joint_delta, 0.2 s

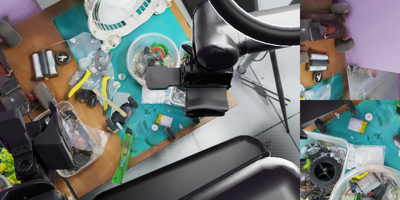R joints -54 -41 87 -104 -87 76 -27, 306 -163 109, 0 -2 -100, 86 -50 0, 27. L joints 14 13 -2 -123 11 55 -3, 465 213 180, 80 -16 -59, -19 -98 0, 105. Camera 168 58 1246, 16 -9 -98, -51 -86 0

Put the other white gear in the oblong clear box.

R472603558523591524577501
